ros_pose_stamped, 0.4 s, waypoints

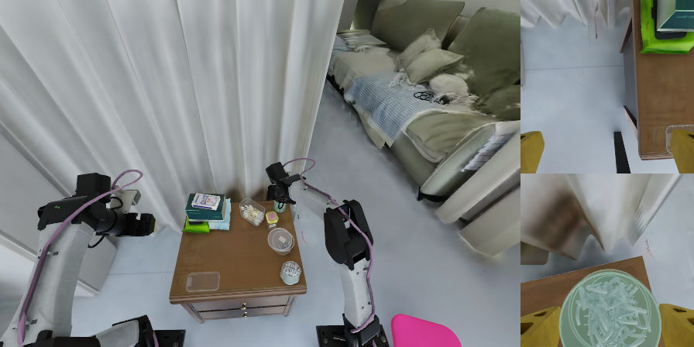R 490 -128 87, 52 -7 -85, -15 -99 -1, 64. L 262 352 239, 42 0 -91, 0 -100 0, 85. Camera -89 -11 822, 70 -3 -71, -2 -100 2
right_pose: {position: {x: 0.4904, y: -0.1282, z: 0.0870}, orientation: {x: 0.959, y: -0.072, z: 0.272, w: 0.018}}
right_gripper: {position: 0.0641}
left_pose: {position: {x: 0.2622, y: 0.3524, z: 0.2386}, orientation: {x: 0.977, y: -0.001, z: 0.214, w: 0.001}}
left_gripper: {position: 0.0847}

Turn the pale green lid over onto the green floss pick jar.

right_pose: {position: {x: 0.4808, y: -0.1356, z: 0.0823}, orientation: {x: 0.947, y: -0.199, z: 0.244, w: 0.058}}
right_gripper: {position: 0.0509}
left_pose: {position: {x: 0.2621, y: 0.3523, z: 0.2385}, orientation: {x: 0.977, y: -0.001, z: 0.214, w: 0.001}}
left_gripper: {position: 0.0850}
